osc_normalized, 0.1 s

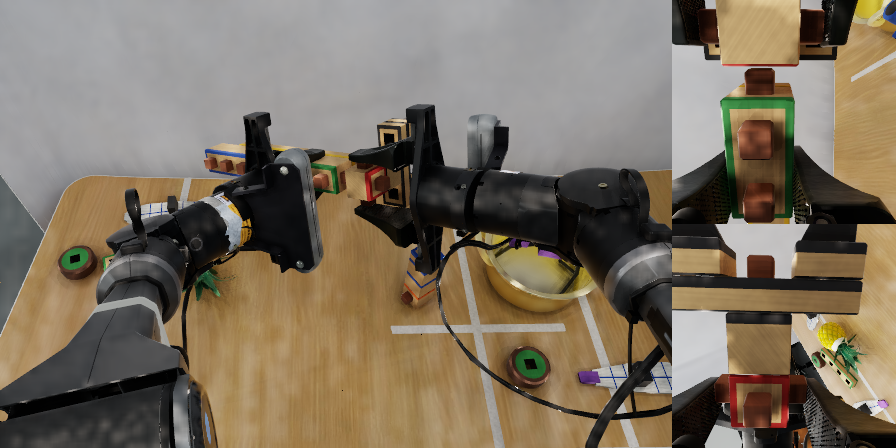R 313 12 251, 51 77 -38, -48 -12 -87, 54. L 360 69 219, 72 -62 -30, -47 -12 -87, 31. Camera -51 43 661, 60 0 -80, 0 -100 0

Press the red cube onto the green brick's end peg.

[0.004, 0.007, -0.005, 0.000, 0.000, 0.000, 0.18, 0.000, 0.000, 0.000, 0.000, 0.000, 0.000, 0.63]
